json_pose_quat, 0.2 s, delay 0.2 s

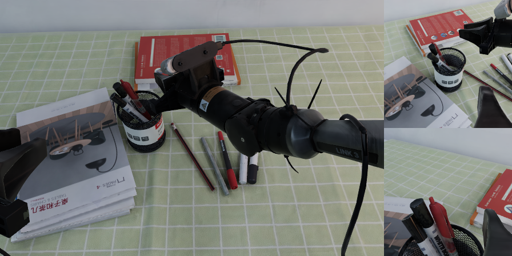R 458 99 159, 74 61 -26, 62 -78 -8, 21. L 200 209 306, 83 -35 -42, -39 -92 0, 26. Camera 21 32 558, 62 3 -78, 2 -100 -3
{"right": {"position": [0.458, 0.099, 0.159], "rotation": [0.229, -0.758, -0.238, -0.563], "gripper": 0.021}, "left": {"position": [0.200, 0.209, 0.306], "rotation": [0.108, 0.827, -0.168, 0.526], "gripper": 0.026}}

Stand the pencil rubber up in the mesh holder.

{"right": {"position": [0.459, 0.066, 0.144], "rotation": [0.185, -0.866, -0.221, -0.409], "gripper": 0.020}, "left": {"rotation": [0.108, 0.827, -0.167, 0.526], "gripper": 0.027}}
